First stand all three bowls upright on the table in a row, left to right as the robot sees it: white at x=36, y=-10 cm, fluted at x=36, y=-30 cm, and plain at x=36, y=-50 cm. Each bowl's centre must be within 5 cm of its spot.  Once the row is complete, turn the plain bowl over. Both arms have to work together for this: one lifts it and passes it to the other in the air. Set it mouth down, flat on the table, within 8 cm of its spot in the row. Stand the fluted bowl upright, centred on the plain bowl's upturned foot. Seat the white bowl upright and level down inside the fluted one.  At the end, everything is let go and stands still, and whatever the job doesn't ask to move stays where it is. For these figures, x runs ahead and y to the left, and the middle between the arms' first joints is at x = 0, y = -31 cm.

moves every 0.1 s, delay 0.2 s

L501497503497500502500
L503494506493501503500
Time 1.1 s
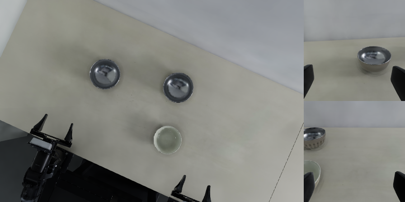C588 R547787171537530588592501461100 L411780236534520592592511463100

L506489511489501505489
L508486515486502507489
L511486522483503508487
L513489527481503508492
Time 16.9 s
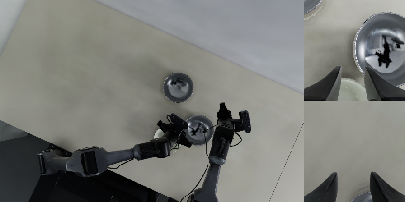C588 R579795235530593521519515403040 L531805224538590522579481442031

R460503510500490500500 L464502490485498505500
R459502511500490500500 L465504488485499505500
R457503512501489500500 L464506488485499505500
R456506512500489500500 L467509488485499505506
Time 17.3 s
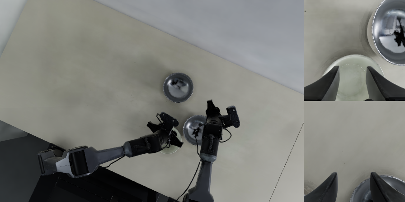C588 R567797239528593523530515406040 L520805222533594509582476447033

R456509512500489500500 L470512488486498504506
R457512512500489500500 L473513488487498504500
R462515512499490500500 L479513490489499503500
R469516510499491500500 L487511493491499502500
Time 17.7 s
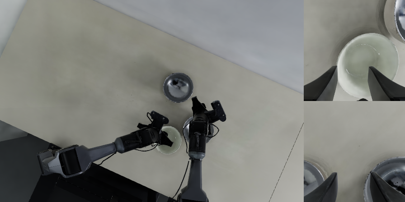C588 R553799244525593528541516410040 L509808218528596496584474452039

R475514508499493500500 L492509494493499501500
R480511508500494500500 L494508495494499500500
R484507506500496500500 L495506496496499500500
R487506506500496499500 L497503498497499500500
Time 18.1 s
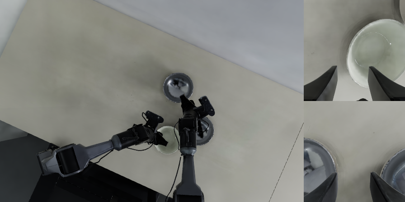C588 R545804247522593529548515413040 L505811217526596489584472454039

R489506505500496499500 L499501498
R490506505500496500500
R490506505500497500500
R490506504500497500500
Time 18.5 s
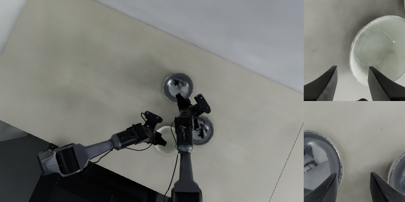C588 R543806249522593529550515415040 L505812216525596488585472455039

R489506504500497500500
R491505503500497500500
R493502502
R495500501
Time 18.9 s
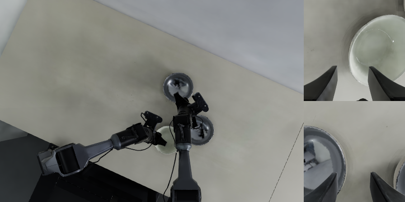C588 R541808250521593530552515416040 L505812216526596487585471456039

R495500501
R495500501
R495500500
R496500500
R498500500
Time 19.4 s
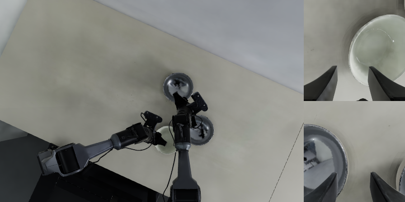C588 R540808251521593530552515416040 L505812216526596486585471456039

hold
hold
hold
R499504505 L501505503
